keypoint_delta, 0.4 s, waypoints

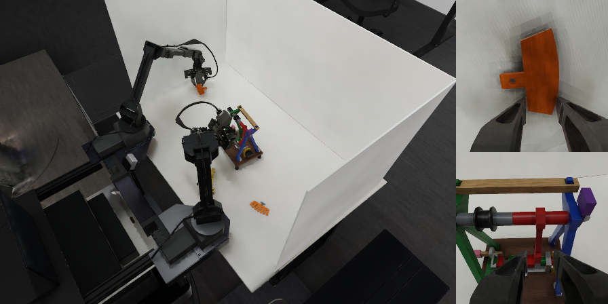R 29 1035 838, 75 50 44, 50 1 -87, 26. L -167 1207 1340, -1 100 -2, -98 -2 -19, 30. Camera 1231, 0 81 58, 100 0 0

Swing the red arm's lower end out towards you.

R500500500502500496498500504 L502476499531501511471500499
